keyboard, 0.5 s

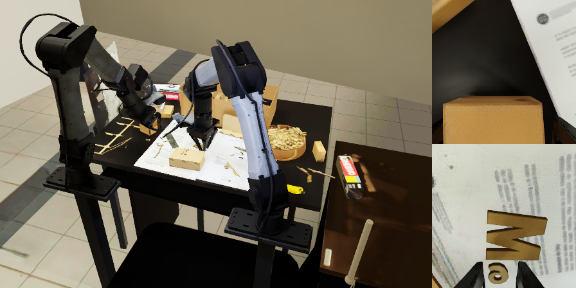R -40 698 984, 0 100 0, 52 0 85, 23. L -231 691 1109, 31 89 34, 74 -1 -67, 72. Camera 712, 0 57 82, 100 0 0

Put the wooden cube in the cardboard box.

R> x12 L> x14
